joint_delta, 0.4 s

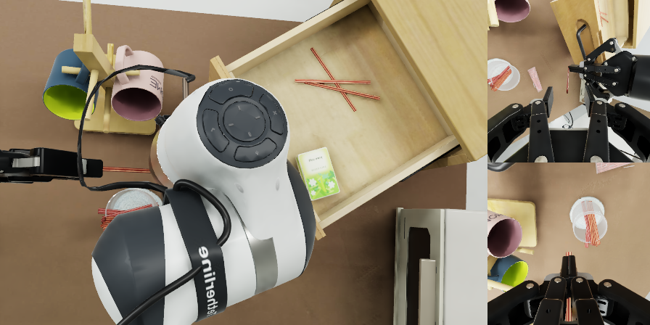R joints 16 20 5 -72 12 94 106, 605 -89 324, -2 22 -98, -100 -9 1, 3. L joints -10 11 -16 -86 -42 111 -13, 594 5 397, 4 -72 -69, 4 -69 72, 45. Camera 553 -140 1010, 10 -8 -99, 5 -99 9

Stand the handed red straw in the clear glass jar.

R508497494507496494523498 L493513497505502511500501
